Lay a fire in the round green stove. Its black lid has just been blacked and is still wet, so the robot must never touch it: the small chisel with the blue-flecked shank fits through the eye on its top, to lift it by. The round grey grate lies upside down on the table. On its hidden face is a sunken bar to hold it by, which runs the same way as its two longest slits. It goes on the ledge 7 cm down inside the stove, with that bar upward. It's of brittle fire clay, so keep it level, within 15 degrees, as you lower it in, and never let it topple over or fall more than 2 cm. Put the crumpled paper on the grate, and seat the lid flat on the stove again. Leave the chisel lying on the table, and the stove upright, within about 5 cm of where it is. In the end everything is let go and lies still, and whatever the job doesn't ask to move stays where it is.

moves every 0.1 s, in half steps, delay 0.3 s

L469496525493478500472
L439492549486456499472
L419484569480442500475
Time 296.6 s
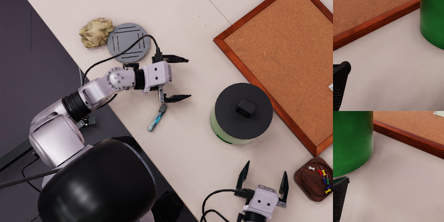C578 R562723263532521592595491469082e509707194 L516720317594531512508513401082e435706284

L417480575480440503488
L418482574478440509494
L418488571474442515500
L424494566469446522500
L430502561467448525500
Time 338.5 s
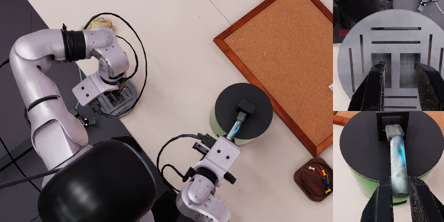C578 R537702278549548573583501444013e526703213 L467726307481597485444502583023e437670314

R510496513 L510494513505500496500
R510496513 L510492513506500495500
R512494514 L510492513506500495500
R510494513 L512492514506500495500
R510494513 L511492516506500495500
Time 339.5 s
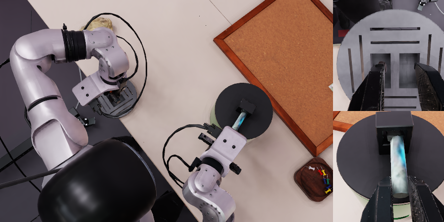C578 R541702282549548573583501444013e529700215 L466727307480597485444501583023e437670314

R510494513 L504496508
R511494516 L502498504
R512494514 L502498504
R512494514
R511494516
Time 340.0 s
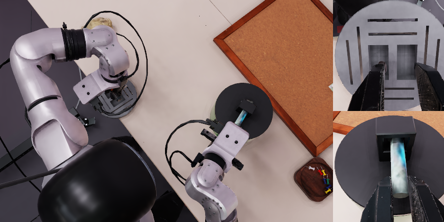C578 R542702285549548573583501444013e531699216 L468726309482597487444501583023e437670314

R510494513
R507494508
R505492504
R505494504
R505494504
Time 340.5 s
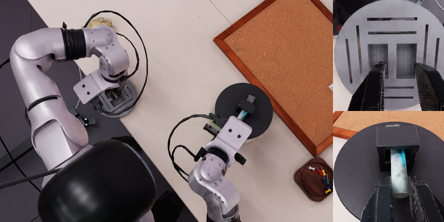C578 R543702287549548573583501444013e531699218 L468726309482597487444501583023e437670314

R503494502
R503494502
R503494502
R503494502
R503492502
R503494502
R503494502
R503494502
R503494502
R503494502
R503494502
R503494502
R503494502
R503494502
R502494501
R502494501
R502496501
R500496503
R502496501
R502496501
R502496501
R502496501
R502496501
R500496503
R500490503
R502484501
R500482500
R500480500
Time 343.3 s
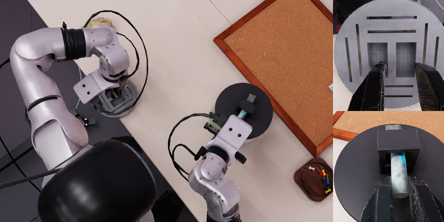C578 R543702287549547573583501444013e531698219 L468726309482598487444501583023e437670314

R502478501
R502478501
R503474500
R503468500
R516468489502504501490
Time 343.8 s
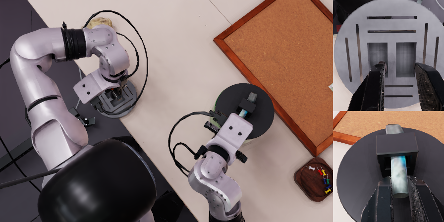C578 R543699288550548573583500444013e533696220 L468726309482598487444501583023e437670314

R528470479502506501490
R544480468502510501490e525470459
R550484462503510500490e524472448
R553488462504510501490
R546492464505508504490
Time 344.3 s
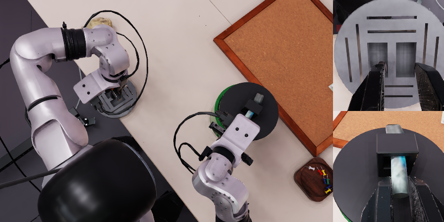C578 R548694284552548570581499441013e536693218 L468726309482598487444501583023e437670314

R554490460506512502490
R557492460504512501490
R561490458504512498490
R565488456504514498490
R563488455504516498490
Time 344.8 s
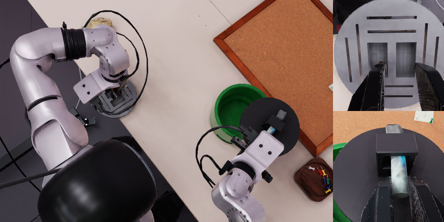C578 R557695276556549567577500436013e538690209 L468726309482598487444501583023e437670314

R562488456504516498490
R561488458505514496490
R556486462504512495490
R547486467504512495490
R531484478502508497490
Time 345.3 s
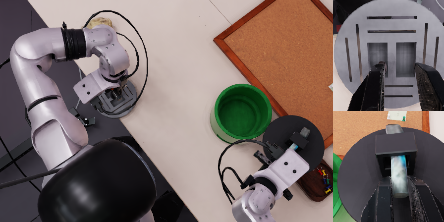C578 R570695267561549562571501430013e537688201 L468726309482598487444501583023e437670314

R527486480504508498490
R527488480504506498490
R529486481504508495490
R527486483504508495490
R523484485504508495490
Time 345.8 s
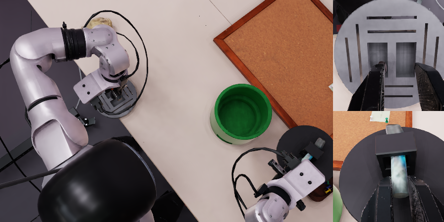C578 R575695263563549560569501427013e536687198 L468726309482598487444501583023e437670314

R523486482502506497490
R523484482502506497490
R522486484502506497490e498502499
R517486487504506495490e498506503
R514486491505506496490
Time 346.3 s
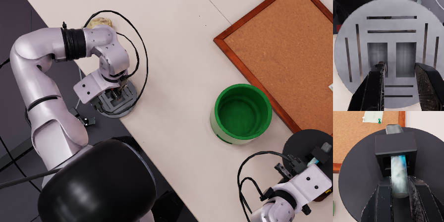C578 R578696260564549558567500426013e536686197 L468726309482598487444501583023e437670314

R512484491504506495490
R509486494
R508486496
R508486496
R508486496
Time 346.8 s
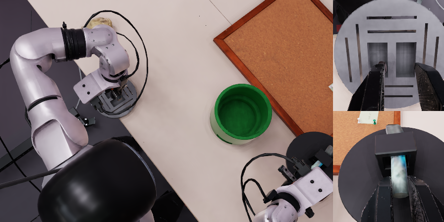C578 R579696259565549557566500425013e536687197 L468726309482598487444501583023e437670314

R508486496
R508486496
R508486496
R508486496
R505488496
R505488496
R505488496
R505488496
R505488496
R505490496
R505490496
R505490496
R505490496
R505490496
R505490496
R505490496
R505490496
R505490496
R504492498
R503494500
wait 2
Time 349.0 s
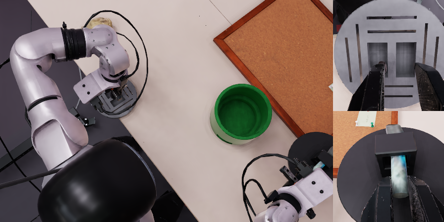C578 R580694259567548557565500424013e536687197 L468726309482598487444501583023e437670314

L502506497
L505510494
L506514492
L504516491
L502518494e508496503
L500520497e508494503
L496518499
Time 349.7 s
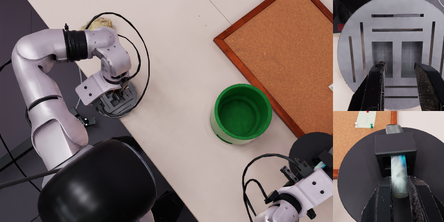C578 R580694259567547557565500424013e536687197 L469727308483598487444501583023e438671314

L495520496
L498518499
L500516497
L498510499
L498506499
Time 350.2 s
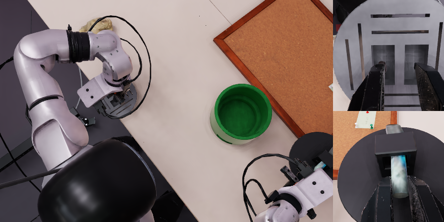C578 R580694259567547557565500424013e536687197 L469730308482598488444500583023e439671315

L498504499500500500478
L501504498500500500478
L501502498500500500491
L501502498500500500494
L502502497500500500493
